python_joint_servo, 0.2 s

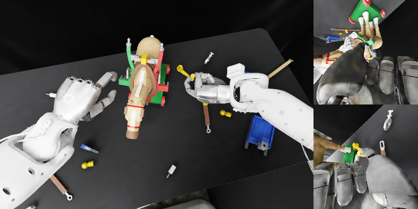R joints 57 -40 18 62 120 -40 -18, 570 -161 73, 93 22 -30, 25 -96 8, 13, tips -37 -89 191, -35 -109 191, -18 -80 94, 2 -81 88, 23 -81 82. L joints 86 -51 -21 88 -108 -43 -6, 529 106 203, 50 -55 -67, 67 -24 70, 26, tips -40 82 194, -39 116 194, -17 77 97, 3 78 91, 24 78 85. Camera 265 36 727, 33 -7 -94, -21 -98 0
right.servo_j([0.994, -0.696, 0.323, 1.084, 2.100, -0.694, -0.312])
right.gripper.move(0.013)
right.move_thumb(-0.037, -0.089, 0.191)
right.move_index(-0.035, -0.109, 0.191)
right.move_middle(-0.018, -0.080, 0.094)
right.move_ring(0.002, -0.081, 0.088)
right.move_little(0.023, -0.081, 0.082)
left.servo_j([1.504, -0.886, -0.368, 1.543, -1.887, -0.748, -0.097])
left.gripper.move(0.026)
left.move_thumb(-0.040, 0.082, 0.194)
left.move_index(-0.039, 0.116, 0.194)
left.move_middle(-0.017, 0.077, 0.097)
left.move_ring(0.003, 0.078, 0.091)
left.move_little(0.024, 0.078, 0.085)

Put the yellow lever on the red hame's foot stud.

right.servo_j([1.036, -0.784, 0.276, 1.246, 1.978, -0.739, -0.295])
right.gripper.move(0.000)
left.gripper.move(0.029)
left.move_thumb(-0.040, 0.083, 0.194)
left.move_index(-0.039, 0.115, 0.194)
